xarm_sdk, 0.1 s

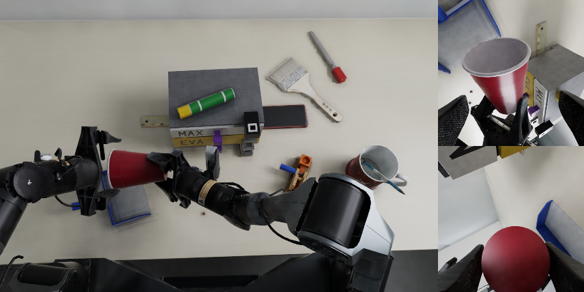R 233 116 110, 50 82 -30, -46 -5 -89, 65. L 218 194 181, 39 -38 -84, 89 -7 45, 99. Camera -3 -2 848, 36 -3 -93, -3 -100 2
right.set_servo_cartesian([233.2, 115.9, 110.4, -108.7, 20.6, -38.1])
right.set_gripper_position(552)
left.set_servo_cartesian([218.1, 194.1, 181.0, 151.6, 17.8, 75.9])
left.set_gripper_position(846)

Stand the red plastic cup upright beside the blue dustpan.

right.set_servo_cartesian([234.1, 128.7, 116.9, -104.9, 23.2, -37.6])
right.set_gripper_position(533)
left.set_servo_cartesian([219.1, 196.6, 174.0, 149.3, 17.5, 75.2])
left.set_gripper_position(847)
